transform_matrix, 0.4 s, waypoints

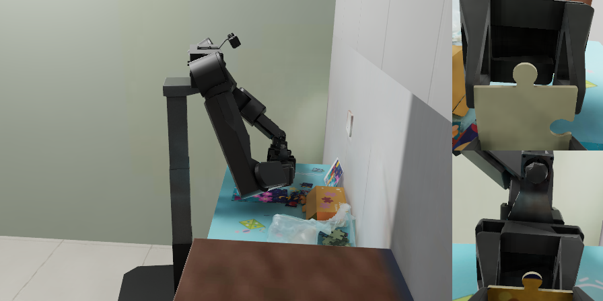R 421 80 151, 12 99 0, 99 -12 -1, 45. L 421 99 119, -14 -99 -3, -99 14 9, 44. Base. Camera 57 -1615 811, 7 94 -34, 100 -8 0
right matrix: 0.004 0.992 0.123 0.421 -0.005 -0.123 0.992 0.080 1.000 -0.005 0.004 0.151; gripper: 0.045
left matrix: 0.086 -0.986 -0.141 0.421 -0.040 0.138 -0.990 0.099 0.995 0.091 -0.028 0.119; gripper: 0.044
base: 0.000 0.000 0.000

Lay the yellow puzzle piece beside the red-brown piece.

right matrix: 0.000 0.992 0.124 0.421 -0.005 -0.124 0.992 0.080 1.000 -0.001 0.005 0.151; gripper: 0.062
left matrix: 0.087 -0.986 -0.141 0.421 -0.036 0.138 -0.990 0.099 0.996 0.091 -0.023 0.119; gripper: 0.041
